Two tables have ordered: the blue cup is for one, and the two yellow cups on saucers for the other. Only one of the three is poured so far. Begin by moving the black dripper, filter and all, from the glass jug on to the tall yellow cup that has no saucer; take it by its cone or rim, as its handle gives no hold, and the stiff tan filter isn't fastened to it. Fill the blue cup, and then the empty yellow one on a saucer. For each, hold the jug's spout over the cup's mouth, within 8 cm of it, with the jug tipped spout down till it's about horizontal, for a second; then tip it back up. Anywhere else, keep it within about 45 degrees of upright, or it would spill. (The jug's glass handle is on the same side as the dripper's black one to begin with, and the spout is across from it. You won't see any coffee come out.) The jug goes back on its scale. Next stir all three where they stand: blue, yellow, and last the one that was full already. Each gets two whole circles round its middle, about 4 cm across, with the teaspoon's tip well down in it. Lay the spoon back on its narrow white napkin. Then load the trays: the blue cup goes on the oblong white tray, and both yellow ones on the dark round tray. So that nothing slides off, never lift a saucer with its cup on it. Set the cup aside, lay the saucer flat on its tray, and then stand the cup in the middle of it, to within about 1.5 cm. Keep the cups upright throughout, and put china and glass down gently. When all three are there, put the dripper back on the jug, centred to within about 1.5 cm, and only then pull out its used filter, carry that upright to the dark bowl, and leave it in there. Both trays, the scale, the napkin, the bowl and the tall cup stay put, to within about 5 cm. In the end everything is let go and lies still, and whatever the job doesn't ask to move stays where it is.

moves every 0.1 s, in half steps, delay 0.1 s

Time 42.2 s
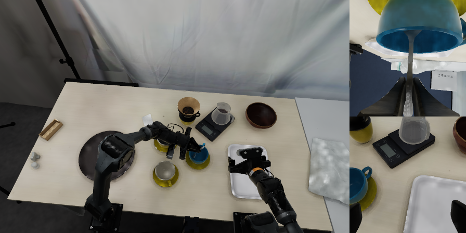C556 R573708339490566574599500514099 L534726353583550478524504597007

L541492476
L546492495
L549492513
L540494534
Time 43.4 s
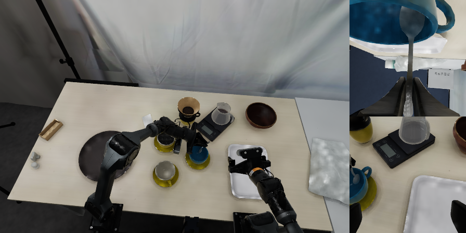C556 R573708339490566574599500514099 L539726361584550479522504597007

L454496467
L473492455
L489490453
L511490455
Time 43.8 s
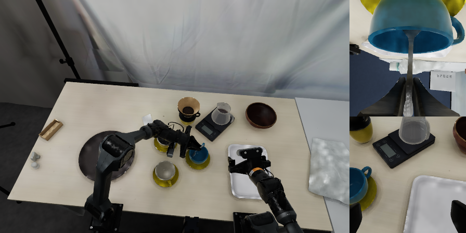C556 R573708339490566574599500514099 L533727355583551478524504597007

L528492460
L541492480
L548492493
L547490517
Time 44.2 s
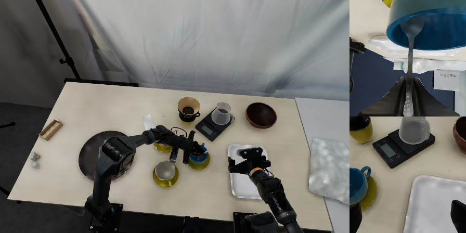C556 R573708339490566574599500514099 L539726349583550477525502597007

L544494534
L527498549
L511502553
L489504553
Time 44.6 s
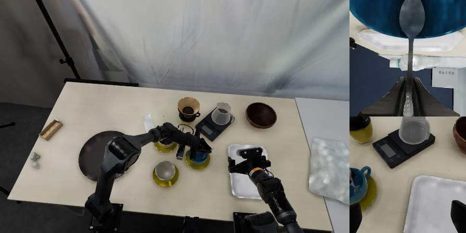C556 R573708339490566574599500514099 L546725355584550478524502597007

L471502550
L454500537
L445500523
L450494499
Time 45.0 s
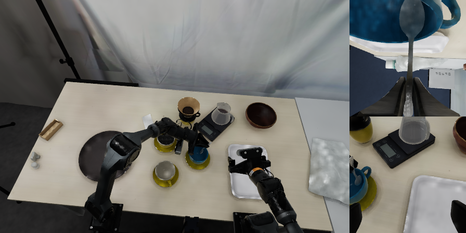C556 R573708339490566574599500514099 L541726361584550479522503597007

L455486479
L478458467
L498436462
L512426471
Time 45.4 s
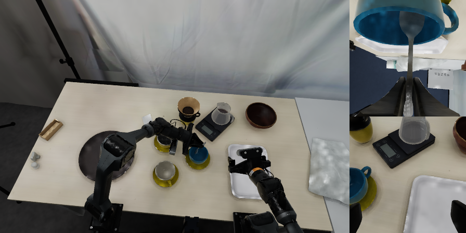C556 R573708339490566574599500514099 L537721358584550480522502597007

L517428481
L510452493
L504472498
L498486498
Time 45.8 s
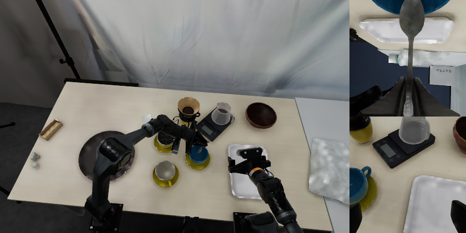C556 R573708339490566574599500514099 L539714356584550479522503597007

L498490496
L498490498
L498490498
L498490498
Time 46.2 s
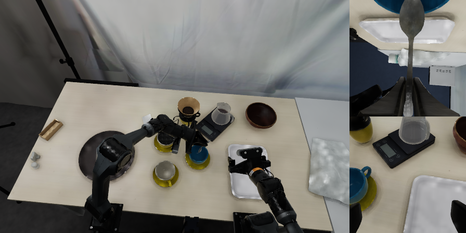C556 R573708339490566574599500514099 L539714356584551479523503597007

L498492498
L500494498
L500498500
hold
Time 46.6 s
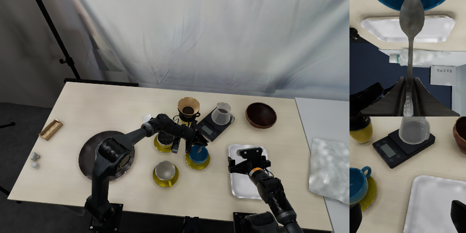C556 R573708339490566574599500514099 L539712356584551479523502597007

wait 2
L477502489500498502500
L455502477498496504500
L413506457498494502500
L383510447500492500500
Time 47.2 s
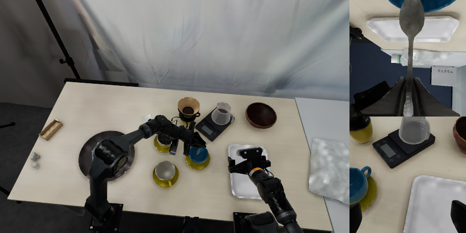C556 R573708339490566574599500514099 L533712351583552479523503597007

L362510440502488496500
L356506434504486492500
L366504436503480490500
L378502441505476488500
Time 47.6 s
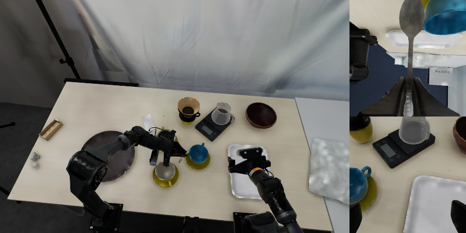C556 R573708339490566574599500514099 L510712340585550485516502599007

L412514461503480490500
L437524478502486494500
L459550484500492496500
L467568482
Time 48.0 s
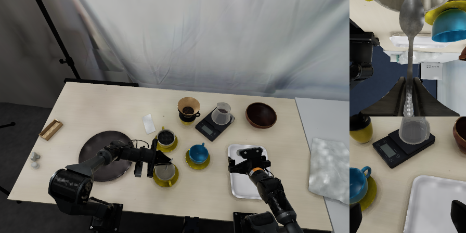C556 R573708339490566574599500514099 L497715334588547494508499600007

L482566473
L494556466
L517534475
L535524486
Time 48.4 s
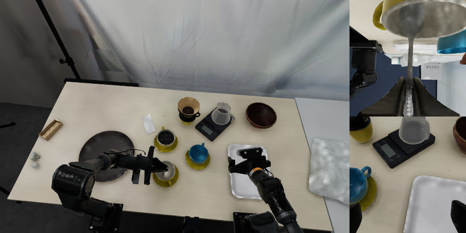C556 R573708339490566574599500514099 L496723329589546494508498600007

L542516506
L541514522498494502500
L528512542498494502500
L519512555498494502500
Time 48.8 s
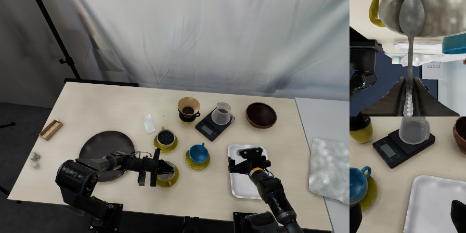C556 R573708339490566574599500514099 L503723331589545494508498600007

L497512556
L481512553498496504500
L462514538
L453512523
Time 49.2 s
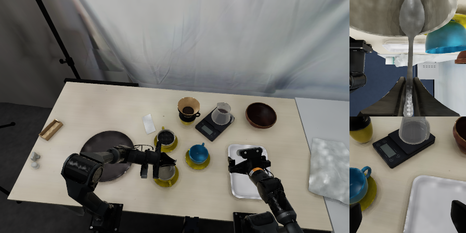C556 R573708339490566574599500514099 L502724339589546496506497600007

L448510501
L449510487
L458510468
L467508452
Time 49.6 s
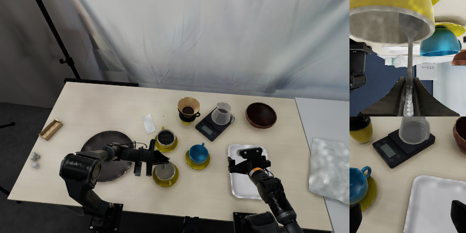C556 R573708339490566574599500514099 L494724339588546496505498600007

L487506443
L503506442
L523506455
L538506468
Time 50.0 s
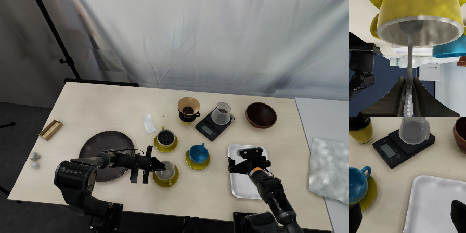C556 R573708339490566574599500514099 L494724330589546494508499600007

L544506492
L544508507
L538508528
L532508542496496502500
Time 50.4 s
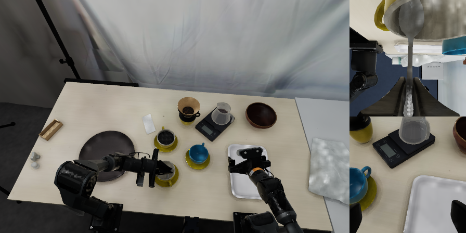C556 R573708339490566574599500514099 L502724329589546494508497600007

L513510553496496502500
L499512556496496502500
L477514547496496504500
L462512536
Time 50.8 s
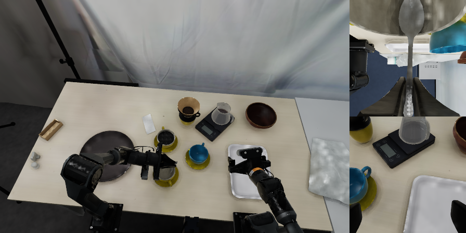C556 R573708339490566574599500514099 L503724338589546496506497600007

L451510517
L448510501
L451510481
L456512464
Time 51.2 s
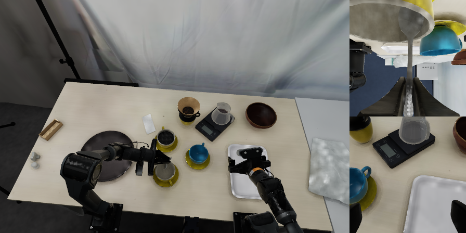C556 R573708339490566574599500514099 L496724340588546496506498600007

L473508449
L489506443
L509504445
L523504453
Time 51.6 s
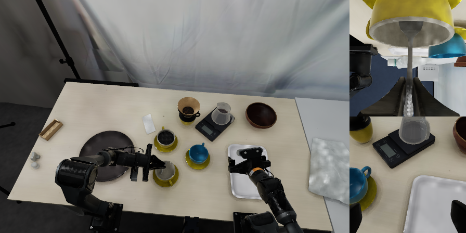C556 R573708339490566574599500514099 L493724332588547495507499600007

L539506474
L545508489
L543508514
L540508530
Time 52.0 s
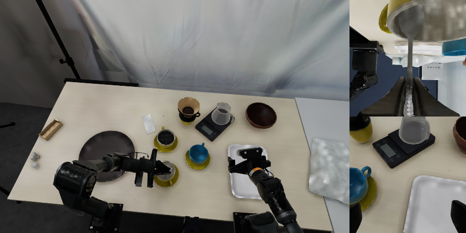C556 R573708339490566574599500514099 L500724328589546494507498600007

L522502541
L507498548
L482476537496496502500
L463460520
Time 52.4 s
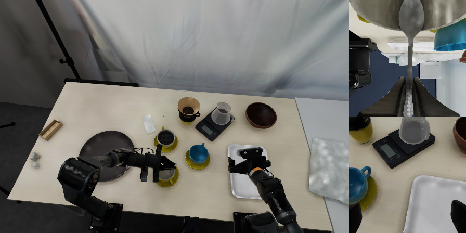C556 R573708339490566574599500514099 L503722335589546496506497600007

L464446500
L473440486
L485462487
L492484494
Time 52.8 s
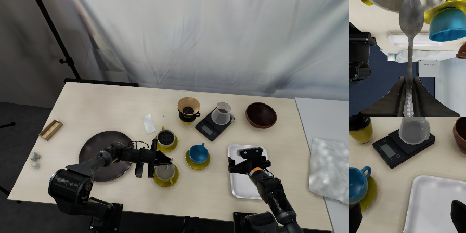C556 R573708339490566574599500514099 L499712334589546495507498600007

L496500500
L496502502
L496502502
L496502504
hold
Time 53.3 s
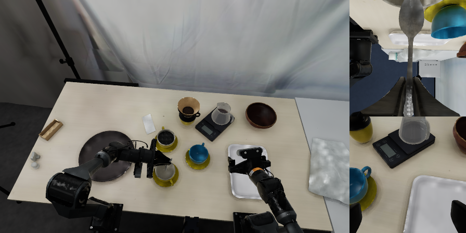C556 R573708339490566574599500514099 L498712334588546495506498600007

hold
hold
hold
L499502524500496500500
L499502550500492502500
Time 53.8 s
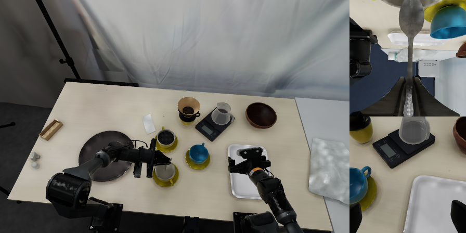C556 R573708339490566574599500514099 L498712335589546496506498600007

L499500596500486502500
L499502630500482502500
L499502654502480502500
L497504664502478502500
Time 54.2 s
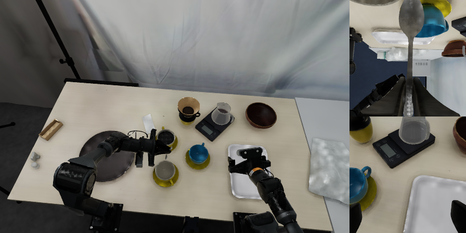C556 R573708339490566574599500514099 L498711353589546502499498600007

L496506648504482502500
L496506632504484502500
L499526592502490502500
L502542564502494502500
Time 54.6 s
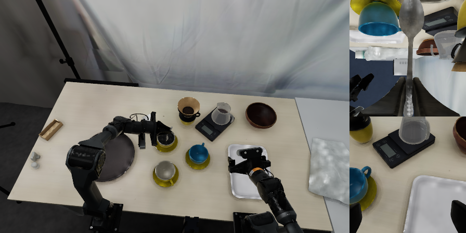C556 R573708339490566574599500514099 L498711375589545510491496599007

L497564546
L491572547
L476558537504494500500
L465544526504494500500
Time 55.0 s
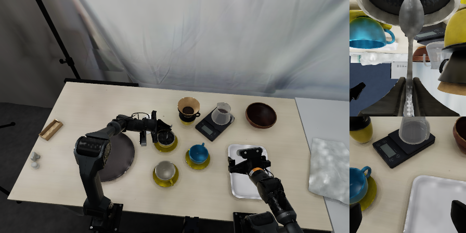C556 R573708339490566574599500514099 L497722380588547509491497600007

L466522500
L470514474
L489508455
L505498450
